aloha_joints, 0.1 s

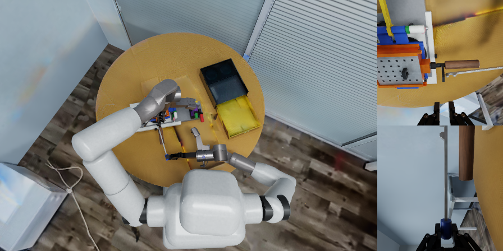R joints 20 35 -64 -106 117 31 6, 232 147 139, -6 100 -1, 0 -1 -100, 18. L joints -140 17 140 -95 -58 53 -69, 403 185 238, -4 25 -97, -99 -16 0, 14. Camera 38 52 1227, 31 -1 -95, -2 -100 0
[-2.439, 0.303, 2.441, -1.665, -1.008, 0.934, -1.196, 0.20, 0.353, 0.609, -1.114, -1.848, 2.044, 0.533, 0.112, 0.25]

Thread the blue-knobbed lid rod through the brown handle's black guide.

[-2.439, 0.303, 2.441, -1.665, -1.008, 0.934, -1.196, 0.20, 0.362, 0.604, -1.110, -1.836, 2.050, 0.542, 0.116, 0.00]
